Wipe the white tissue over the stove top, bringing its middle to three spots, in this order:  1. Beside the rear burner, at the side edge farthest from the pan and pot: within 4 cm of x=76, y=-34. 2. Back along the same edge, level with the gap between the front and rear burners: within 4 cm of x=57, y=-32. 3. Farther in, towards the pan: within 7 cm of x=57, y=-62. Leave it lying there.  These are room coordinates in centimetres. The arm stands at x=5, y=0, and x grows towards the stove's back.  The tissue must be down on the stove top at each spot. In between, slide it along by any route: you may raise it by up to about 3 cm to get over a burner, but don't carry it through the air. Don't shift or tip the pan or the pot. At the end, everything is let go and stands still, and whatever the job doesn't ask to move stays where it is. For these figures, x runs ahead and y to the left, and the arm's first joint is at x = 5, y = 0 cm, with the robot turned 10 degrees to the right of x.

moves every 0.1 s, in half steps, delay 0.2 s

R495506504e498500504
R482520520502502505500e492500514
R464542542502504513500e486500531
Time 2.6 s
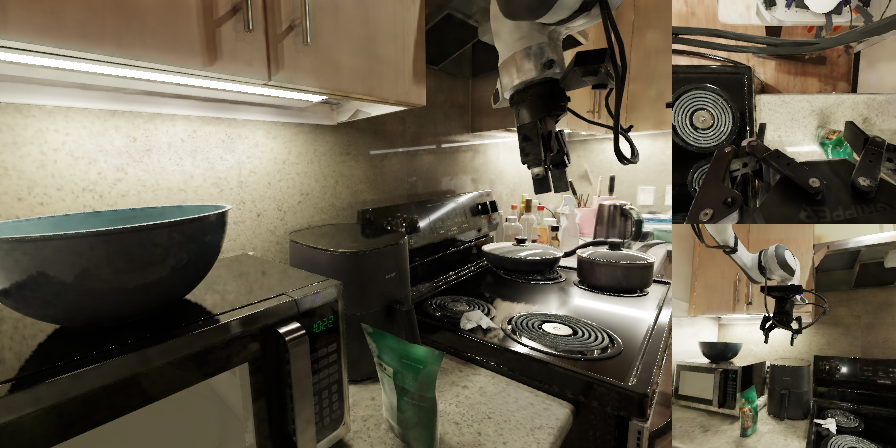C509 R584516379511597480426495432089e624446284

R441570568505506521500e475500550
R426598592506510526500e463502569
R420620611507514529500e453506584
R420636627512518529500e444512597
R429648641514524528500e436518602
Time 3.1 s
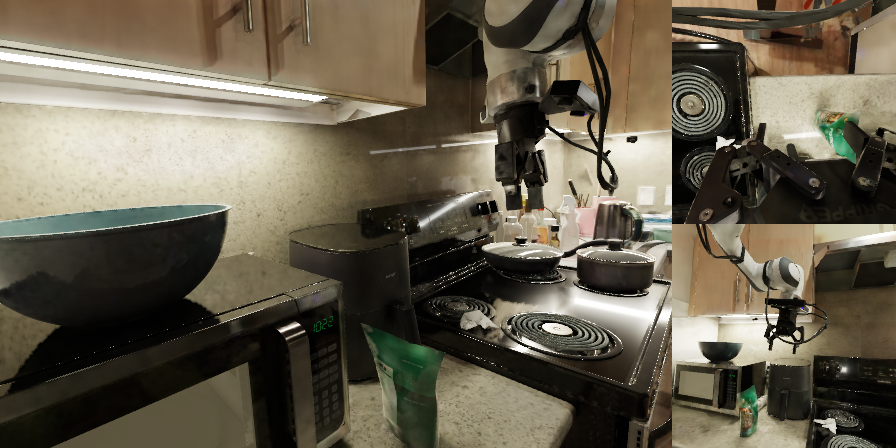C509 R573530393497599484423488437089e619447293

R447654649519528524500e429526603
R471656652524532519500e426532601
R499652654528536515500e424540595
R525642647532536508500e424544586
R546628638534536500500e424548577
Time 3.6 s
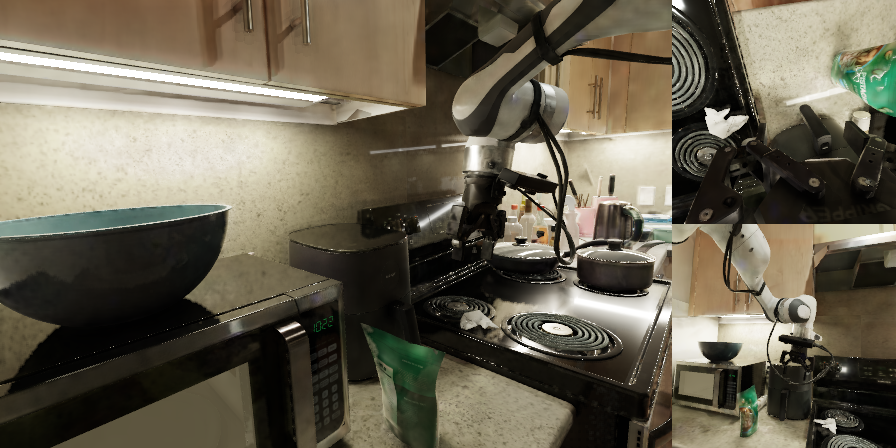C509 R565556418482598498415484450089e608451309

R563612624535534494500e430548567
R572592607532530490500e436546556
R571572588531526489500e444542545
R563550568526520489500e455534533
R544530544520512493500e469524520
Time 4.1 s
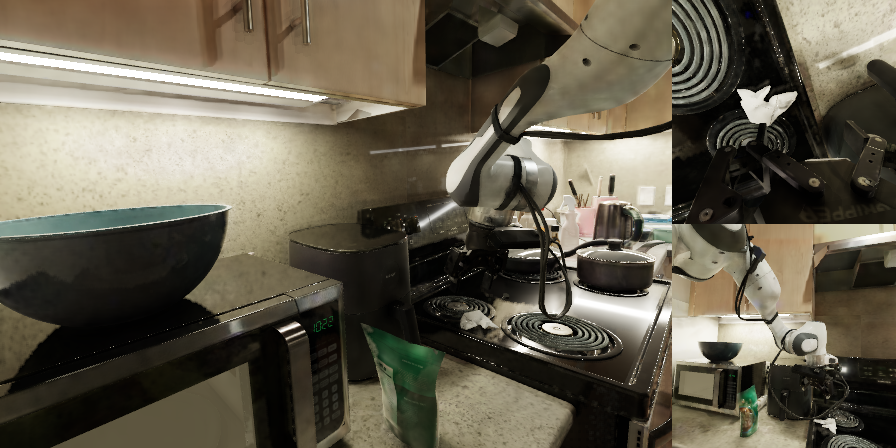C509 R576577440487597521405494469089e596459322

R525512525512506495500e482512508
R511500513507502499500
R503494506
R502492505
R502492505
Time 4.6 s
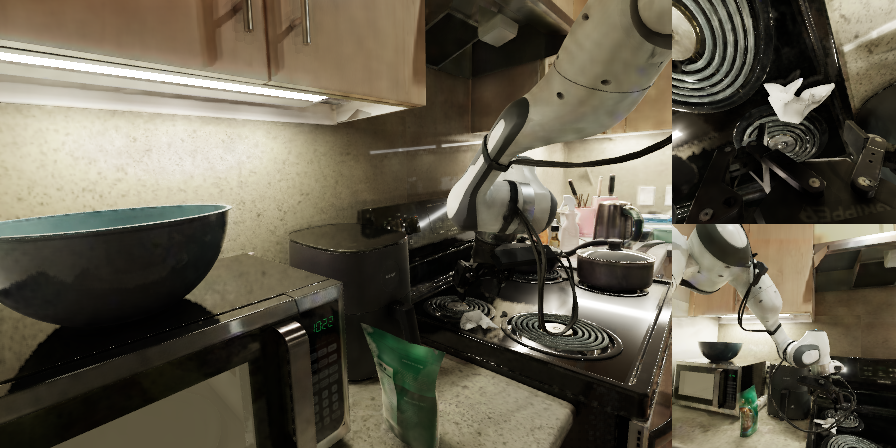C509 R582582445492596528403500475089e592462325

R503494504
R501494503
hold
hold
hold
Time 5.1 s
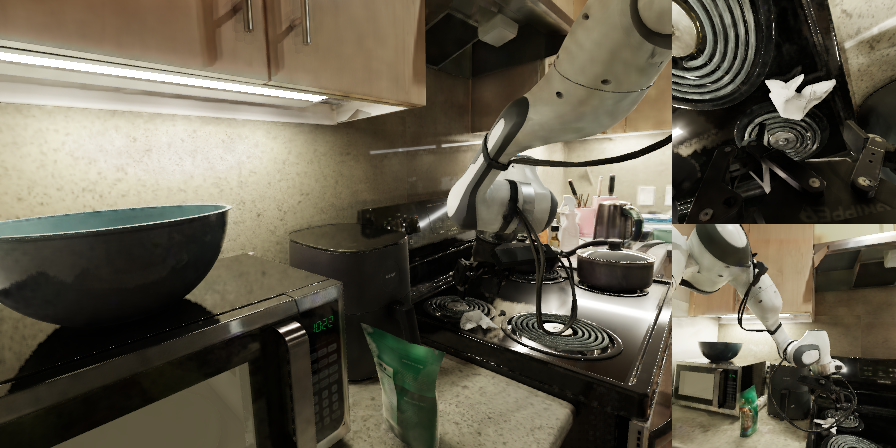C509 R582581446492595530403500474089e592462325

hold
R502500496
R502500496
hold
hold
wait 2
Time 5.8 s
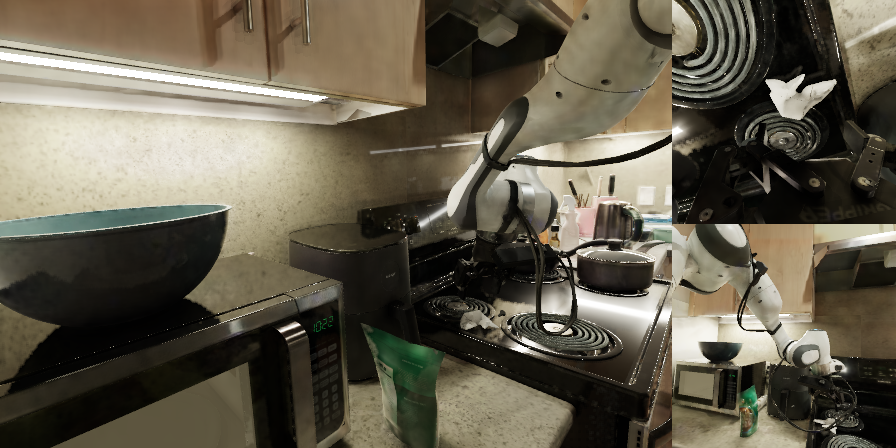C509 R582581446492595530403500474089e591463325

R499524502
R502546505
R501548507
R502560510
R502562513
R501560514
R502556517
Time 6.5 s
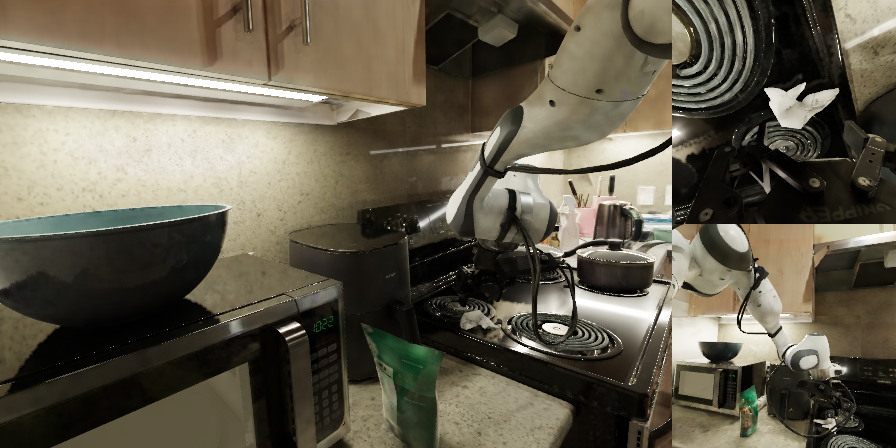C509 R582587445491595530403499474089e590464327

R500544516
R499536520
R496532520
R496530520
R496526520
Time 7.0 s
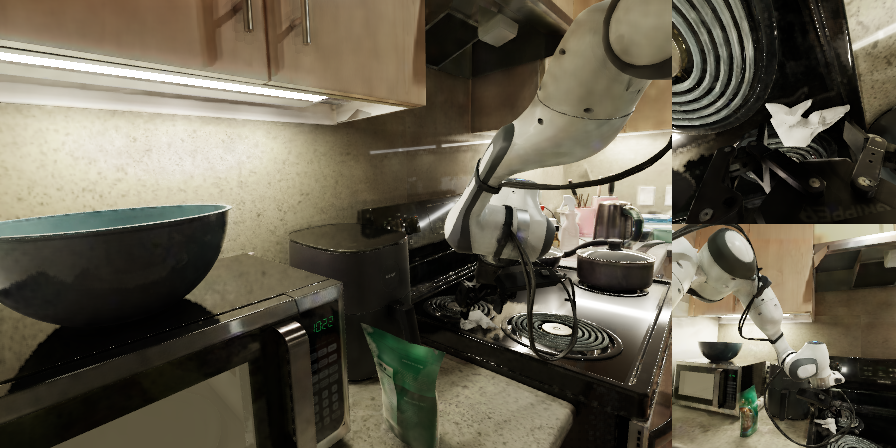C509 R583594444492595530403500474089e589467330

R496522520
R496518520
R496516520500500500460
R497516519500500500460
R498514517500500500460
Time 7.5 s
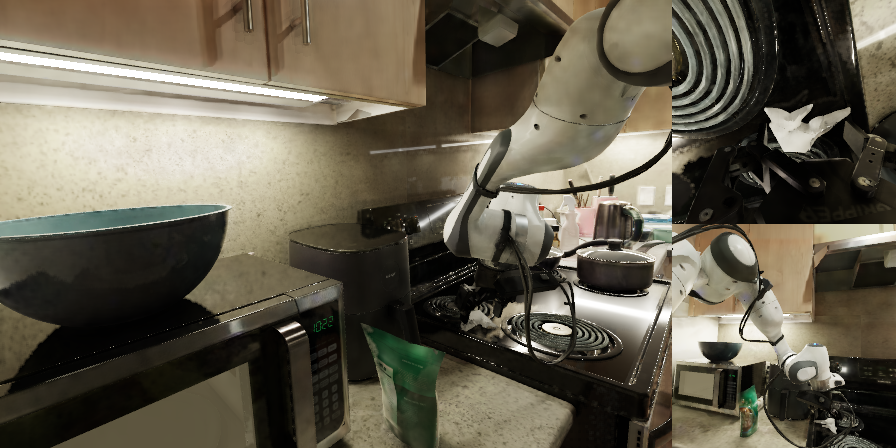C509 R583596445492595530403500474086e588468332

R499510511500500500460
R499504506500500500460
R500502500500500500460
R499504493498500499460
R502506488496500498465
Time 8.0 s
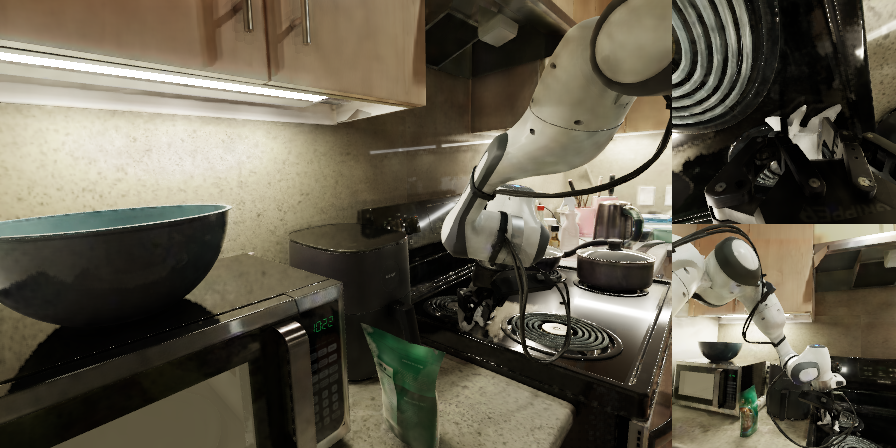C509 R582595448492595531403500474035e589470333

R501510485496500498470
R501506485496500498470
R501506485496500498470
R501506485
R501506485
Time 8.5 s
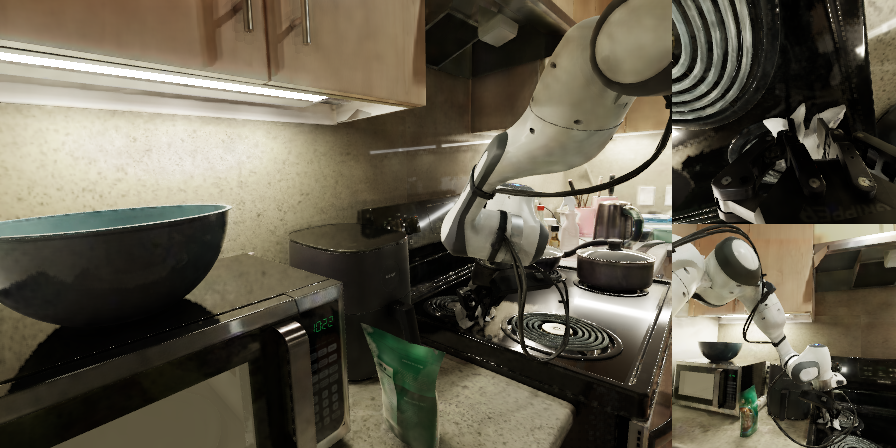C509 R582595449492595531403500474030e588470333

R501506485
R501506485
R501506485
R501506485
R501506485
R502506488
R502506488
R502506488
R504506488
R504506488
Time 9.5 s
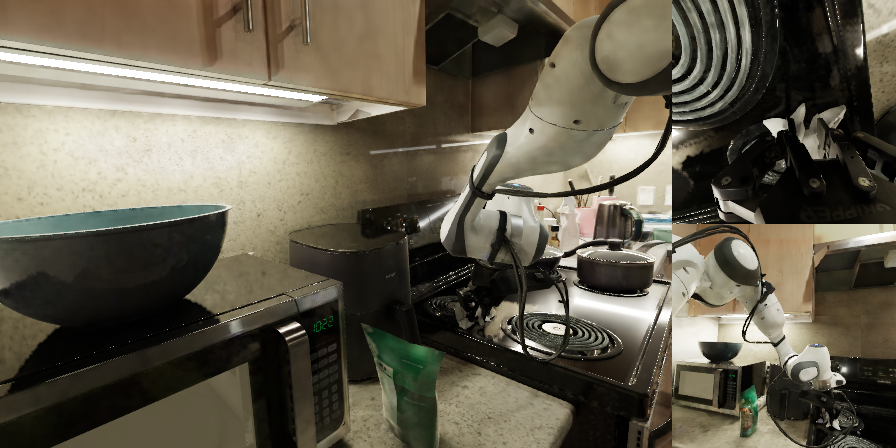C509 R582595448492595531404501474030e588470333

R504506488
R504506488
R504506488
R504506488
R504506488
R494502490496492500490
R485496490496486500490
R463492494496470500490
R442488498496456500490
R428486511496446503490
R427484527498442504490
R432482543498440504490
R424482552497440505490
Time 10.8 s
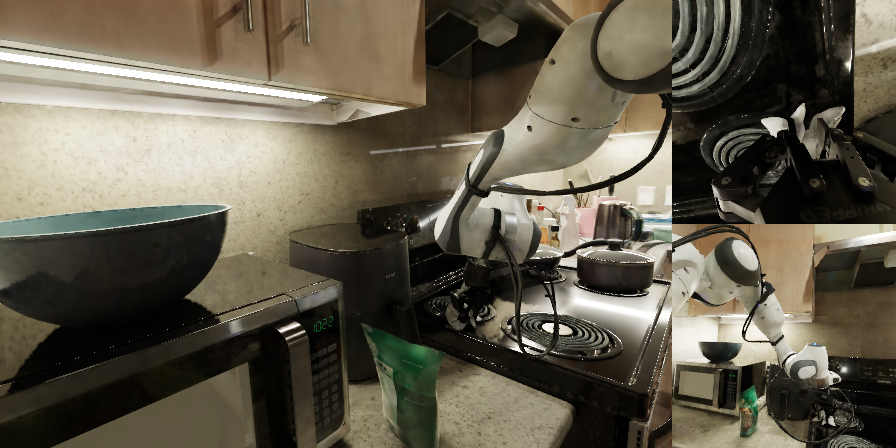C509 R575595448488595528412503452030e589470334

R409480567499438506490
R397482581502436508490
R387484596506436510490
R391484594510452510490
R391486594515468510490
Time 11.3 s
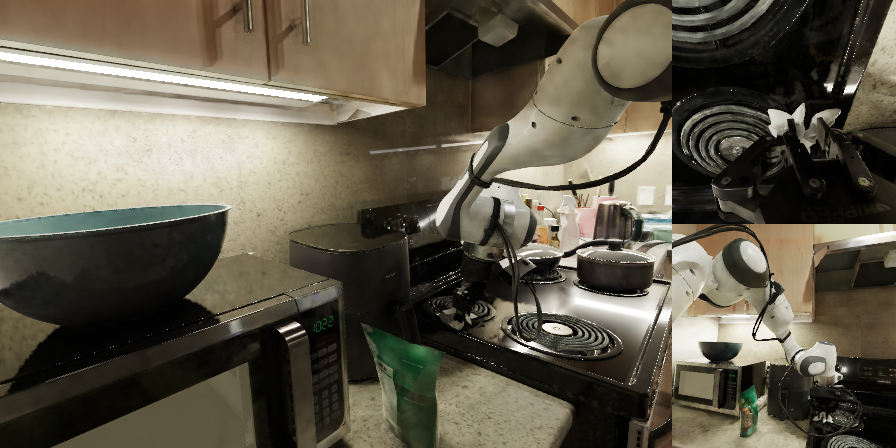C509 R574594449481597514433498425030e593471338

R394488593519480510490
R394488593521486511490
R380490610521472511490
R381490611521474511490
R390496604518478512490
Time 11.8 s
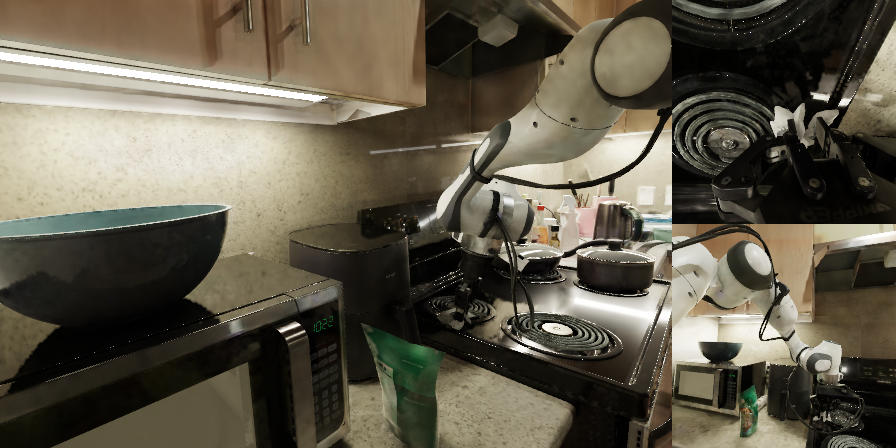C509 R572593449479597509443495418030e594474341

R412516589511472508490
R442526582507462508490
R459532573503458506490
R464534567501460507490
R468532551499468506490
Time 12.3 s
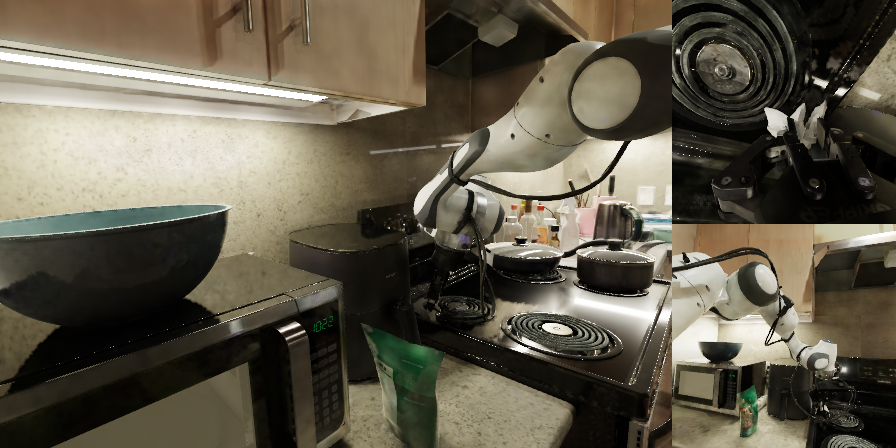C509 R557592464474596512462501408030e592483347

R467526537497474505490
R467522519498482504490
R469520506498488504490
R475510496498492504490
R480502487497492505490
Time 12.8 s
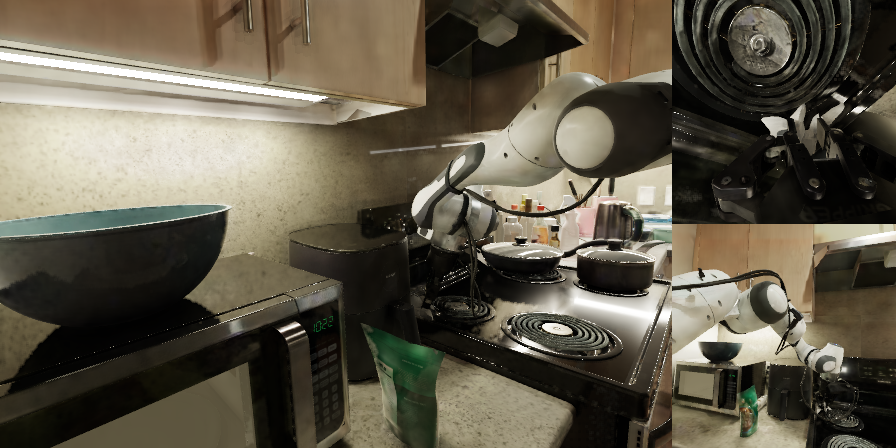C509 R556595469473596510471502404030e593490352

R493490467497494505490
R507478449497494505490
R528478427497494505490
R544478410497494505490
R545480415499496506490
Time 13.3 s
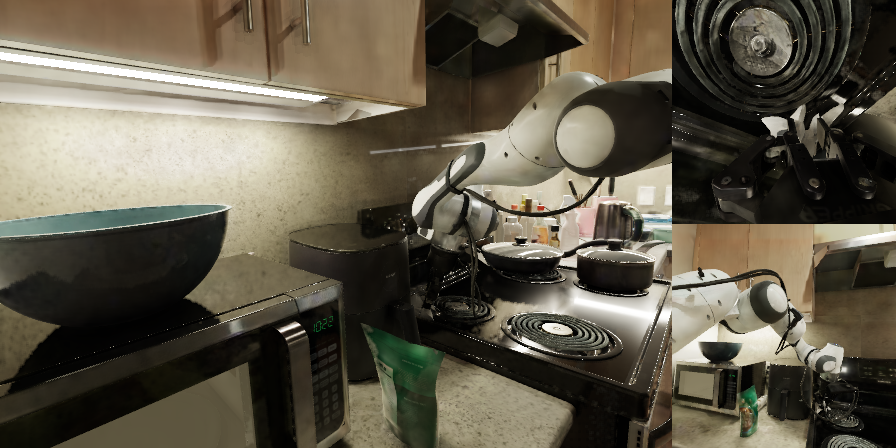C509 R557594467473596509473501404029e594487351

R561488412
R571494411
R564496423
R568498421
R569500419
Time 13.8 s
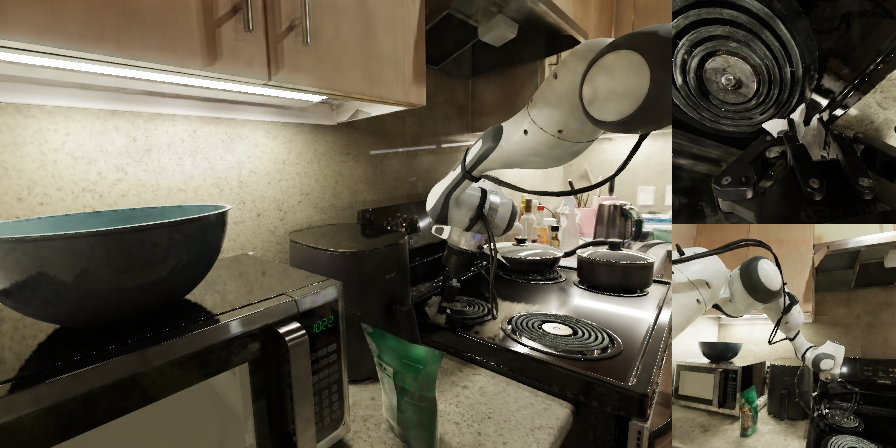C509 R566592455472596507474499403029e597477344

R558500429
R562502427
R561502428
R555500432
R549498438
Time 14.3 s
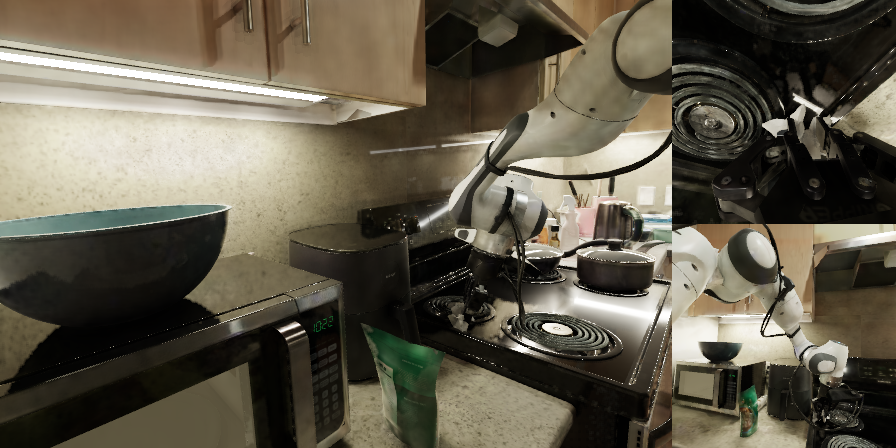C509 R578594442472596506474499403029e602469338

R538496446
R529492454
R522490459
R514490469
R511492474
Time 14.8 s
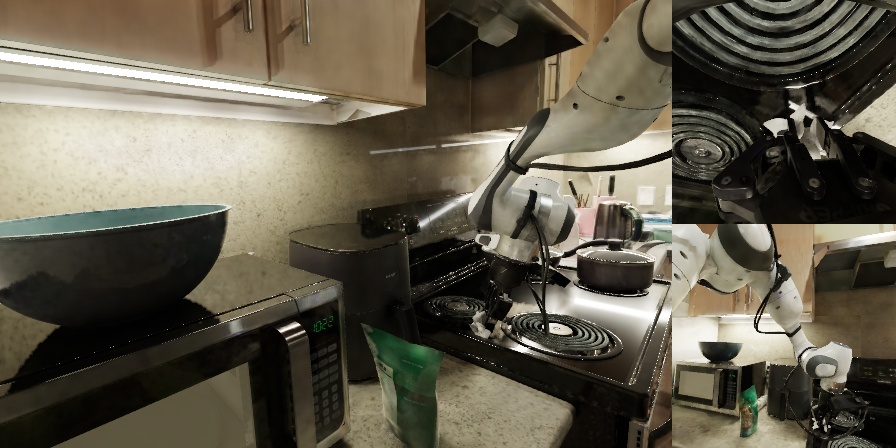C509 R585595435472596507474499403029e604465335

R511494476
R510494478
R508500481
R505506487
R502510492
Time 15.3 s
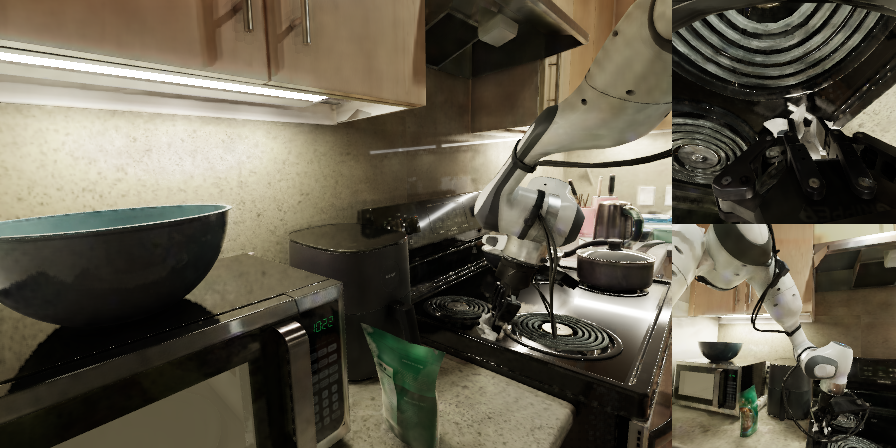C509 R587595433472596507474499403029e605464333

R502510492
R502510492
R502510492
R502510492
R502510492
R502510492
R502510492
R502510492
R502510492
R502510492
R502510492
R502510492
R502510492
R508504502501504503490
R513498514501508503490
R518490542502516501490
R524484570502526501490
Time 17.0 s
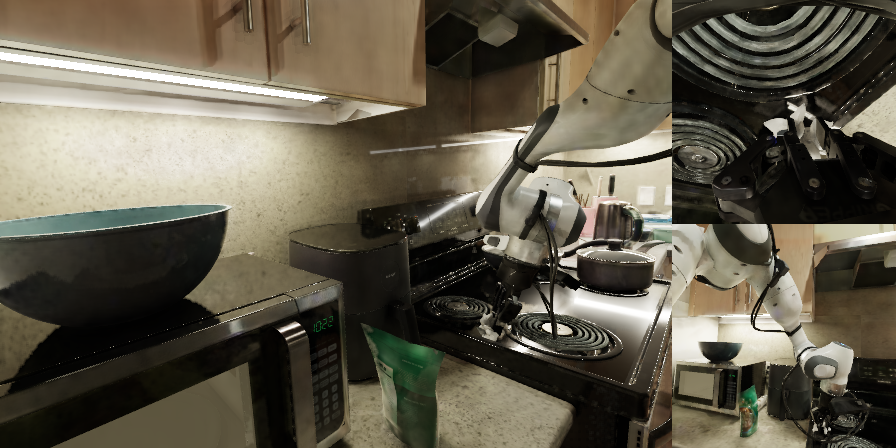C509 R587595433471595507473499404029e605464334

R525480581504526502490
R532482597504528502490
R539486605502530501490
R541484606503530504490
R552484607503530504490
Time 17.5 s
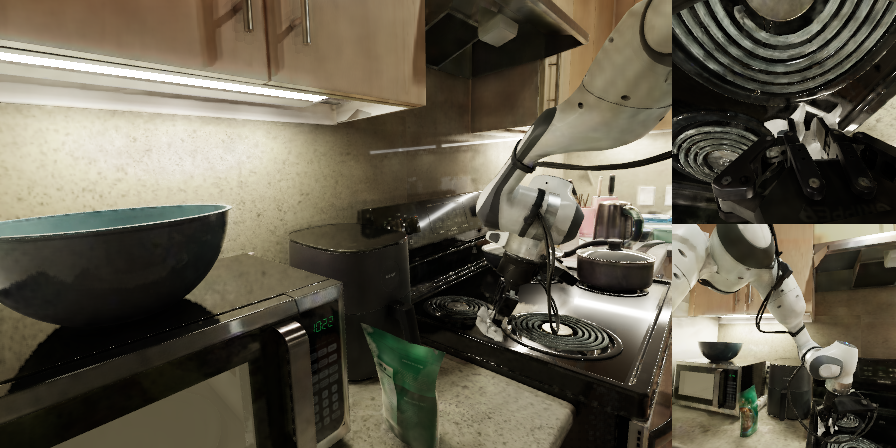C509 R592594443474596512460500409029e605467337

R560482605502532505490
R559482597502530505490
R563484595502532505490
R565484594502532505490
R562486588502530505490
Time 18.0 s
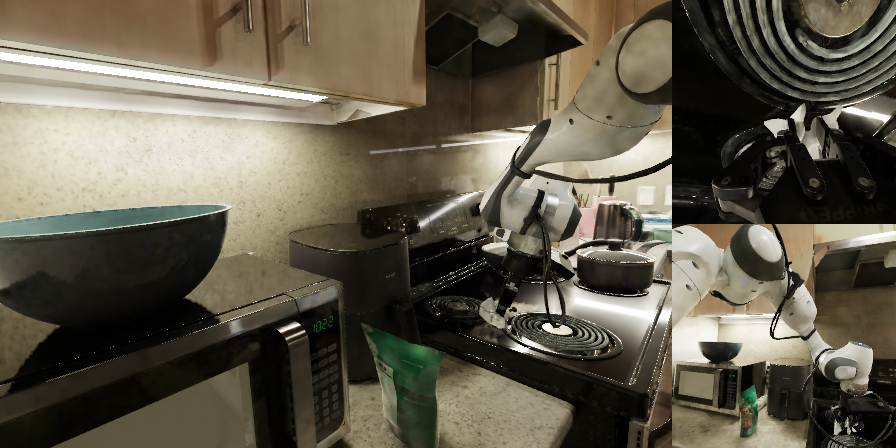C509 R603595456477596516444500417029e606473344

R567486586503532506490
R572490586503532506490
R568490580503530506490
R573494580502530505490
R576496579502532505490
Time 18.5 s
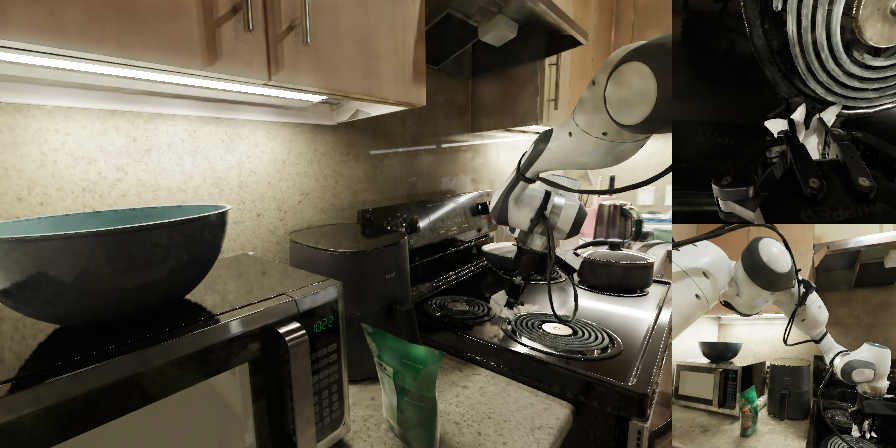C509 R615595466479596520432501427029e608479349

R573498575503530504490
R568500573504528505490
R558502565504524505490
R550502559502522505490
R543504550502518505490
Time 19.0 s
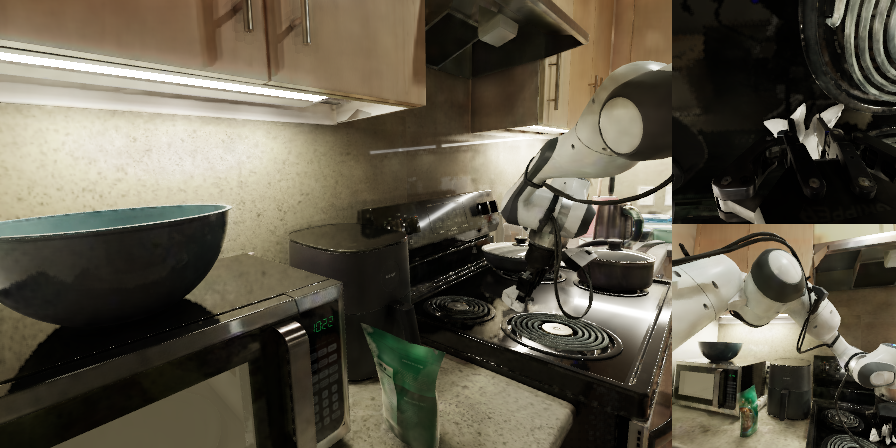C509 R627595475483596524421501439029e611485354

R539504546503516504490
R533506540503514504490
R529506536501512503490
R526506532501510503490
R527506530501510503490
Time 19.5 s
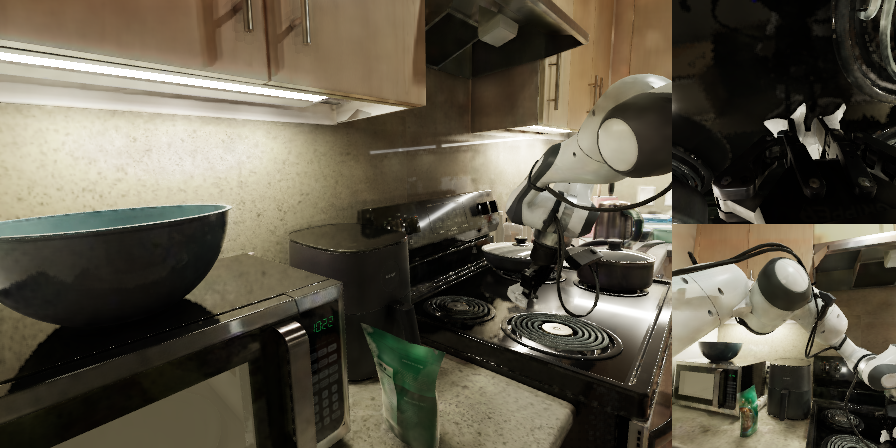C509 R633595480484596525416501445029e613489357

R528508529501510503490
R526508528501510503490
R522506523501508503490
R516506520501506503490
R514506517
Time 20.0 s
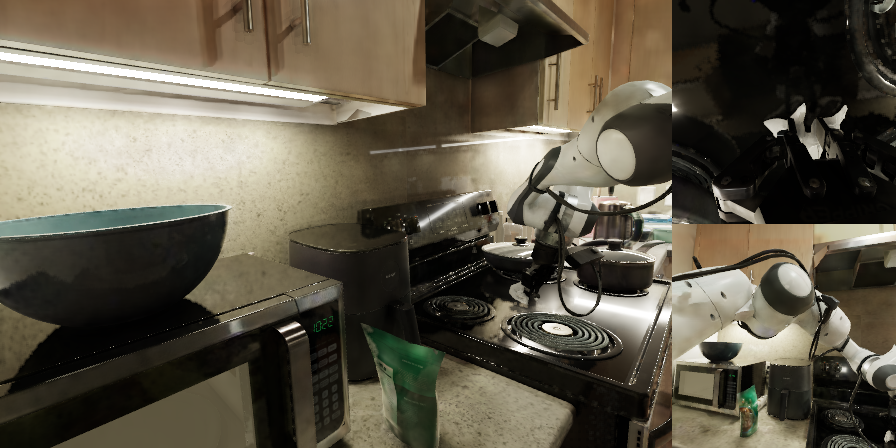C509 R635595482485596526414501448029e614492358

R512506516
R512506516
R513506514
R513506514
R511506513
R511506513
R511506513
R511506513
R508506511
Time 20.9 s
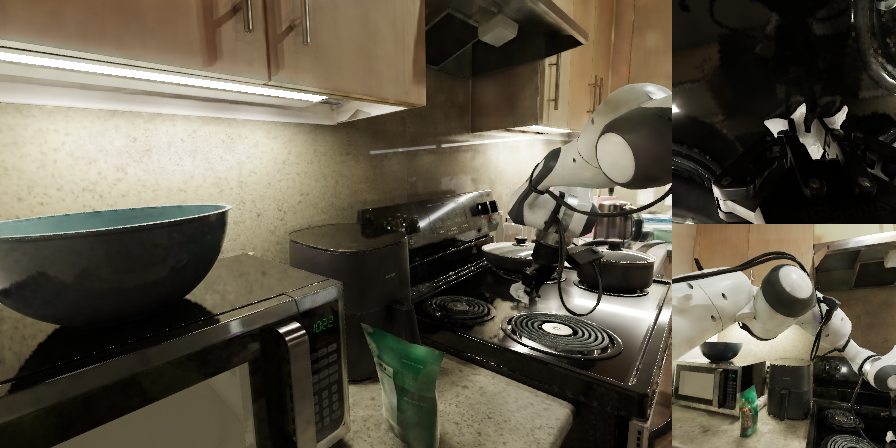C509 R636595483485596526414501449029e615493358

R509506509
R507506508
R507506508
R507506508
R507506508
R507506508
R507506508
R507506508
R507506508
R507506508
R507504508501502503540
R507504508501502503540
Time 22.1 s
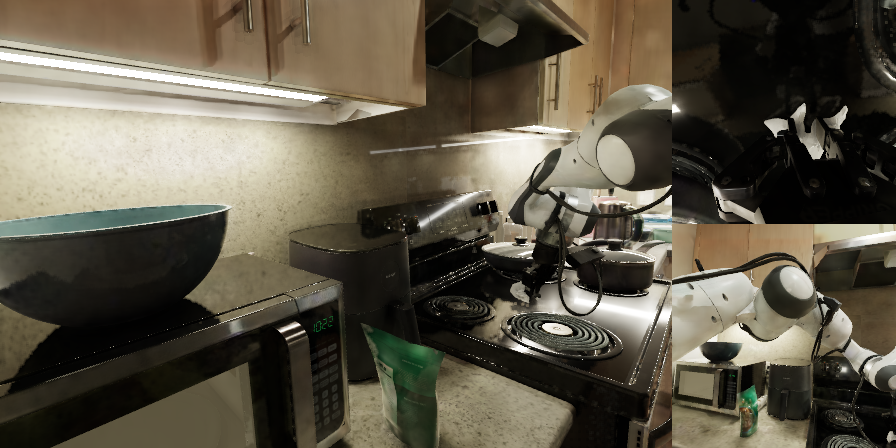C509 R636595483485595526414501449029e615493359

R507502508501502503540
R505500507501502503540
R502486505501502503540
R498474504501500503531
R499428497503500504522
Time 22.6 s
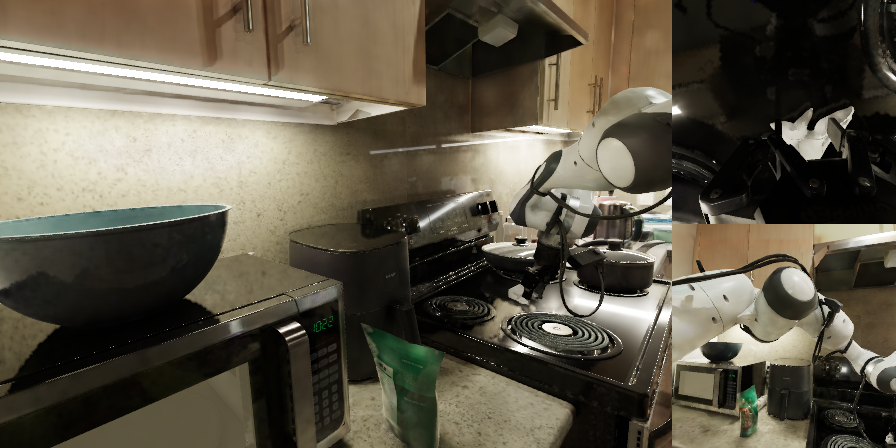C509 R638597483486596526414501450067e615493359

R504382493503500504512
R505348487
R504328480
R499364477
R497410476
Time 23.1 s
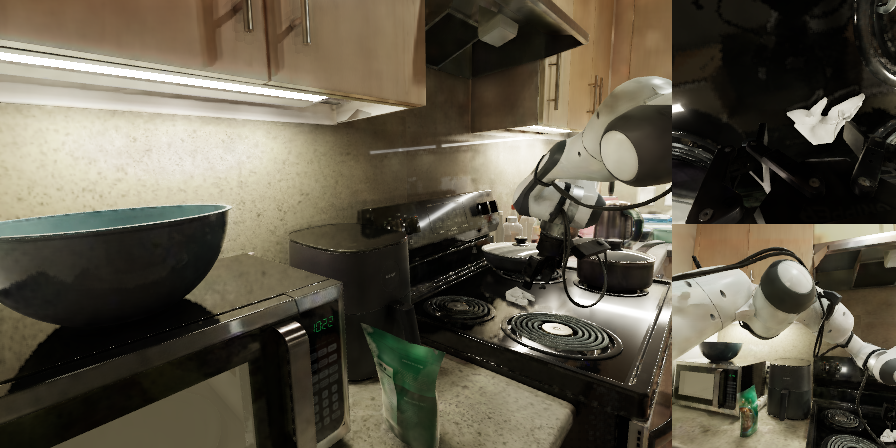C509 R640585484485595526414500449089e616490357

R494452477
R493476478
R493480483
R494476486
R497472489
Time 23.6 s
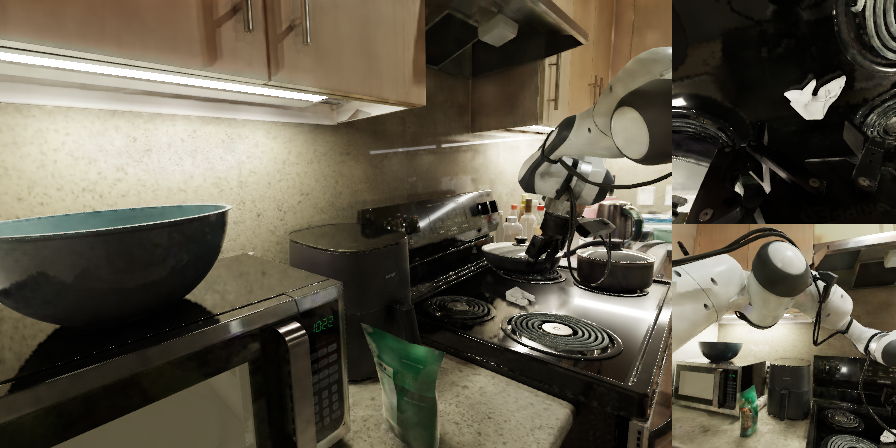C509 R640577482484595526414499449089e616484354

R498474490
R499482493
R500494496
hold
R501506503
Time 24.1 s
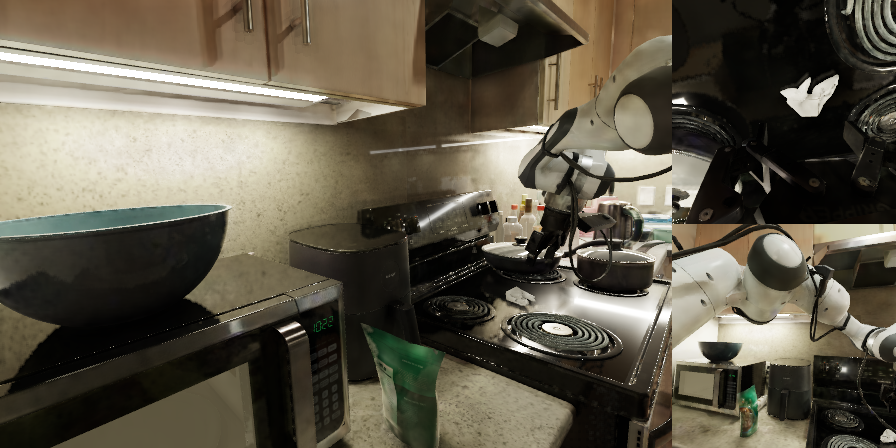C509 R639572480484595526414499450089e616482352

R502506505
R501504507
R501502507
R501502507
R502502508
R502502508
R502502508
R502502508
R502502508
R503502506
R503502506
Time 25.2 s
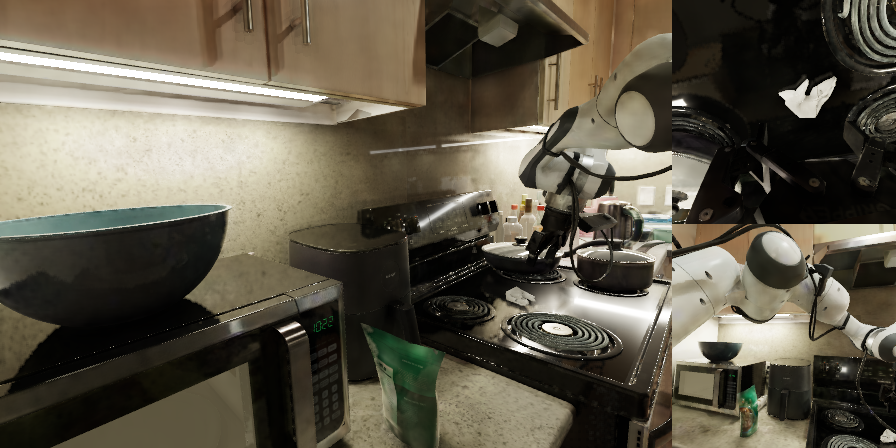C509 R639573480484595526414499450089e615481352

R503500504
R503500504
hold
hold
hold
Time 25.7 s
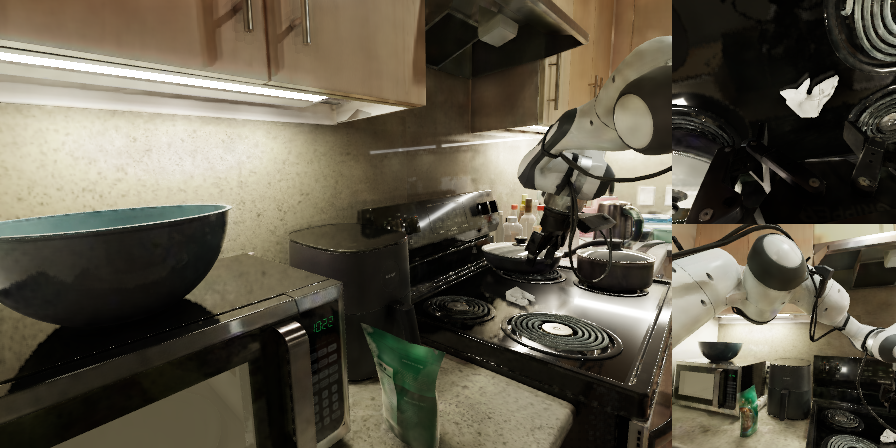C509 R639573481484595526414500449089e615482352

hold
